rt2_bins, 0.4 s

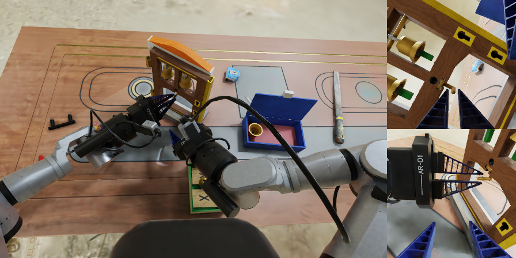R 435 -25 124, 76 52 -39, 60 -79 13, 49. L 528 -10 146, 52 -85 10, -37 -34 -86, 15. Camera 141 -7 723, 43 -10 -90, -5 -99 9

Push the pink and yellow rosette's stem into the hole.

0 128 128 128 128 128 128 133 122 136 128 127 129 129 220
